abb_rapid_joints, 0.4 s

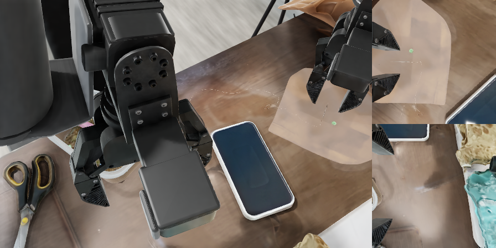R joints -87 -44 97 -112 -169 7 -79, 387 -104 123, 0 0 -100, -22 -98 0, 98. L joints -83 53 -96 -111 77 80 -1, 367 255 28, -1 0 -100, -85 -53 1, 41. Camera 589 -174 550, -49 31 -82, 54 84 0
T_ROB_R: MoveAbsJ [-86.9,-44.2,97.1,-112.3,-168.9,7.3,-79.3], vmax, fine, tool0;
T_ROB_R: g_MoveTo 97.6;
T_ROB_L: MoveAbsJ [-82.7,53.4,-95.5,-110.6,76.6,79.6,-0.9], vmax, fine, tool0;
T_ROB_L: g_MoveTo 40.7;

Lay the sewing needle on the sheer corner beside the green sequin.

T_ROB_R: g_MoveTo 97.5;
T_ROB_L: MoveAbsJ [-93.9,58.5,-98.5,-116.9,82.9,83.2,-2.4], vmax, fine, tool0;
T_ROB_L: g_MoveTo 43.2;
